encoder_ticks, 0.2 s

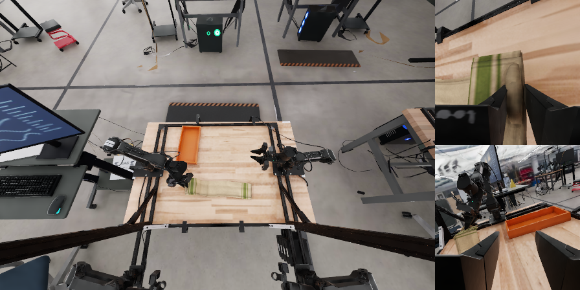R joints 5 9 4 5 15 15, 26 -214 208, 18 98 -1, 95 -18 -27, 35. L joints -16 66 35 -23 25 77, -146 205 111, -55 -39 -74, 4 87 -48, 15. Camera -288 -9 1029, 42 1 -91, -1 -100 -2
2106,2156,2094,2108,2215,2222,35,1871,2803,2445,1787,2336,2925,15

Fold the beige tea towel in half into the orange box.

2106,2156,2094,2108,2215,2222,36,1896,2812,2538,1758,2298,2931,0
